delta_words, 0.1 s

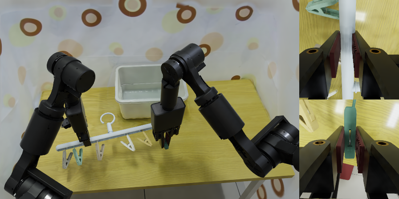R 52 799 477, -1 100 4, 94 -1 33, 12. L -217 780 475, 0 100 2, -27 -2 96, 14. Camera 914, 0 76 65, 100 0 0

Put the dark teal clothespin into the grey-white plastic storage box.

R right 0 close 12 L close 14
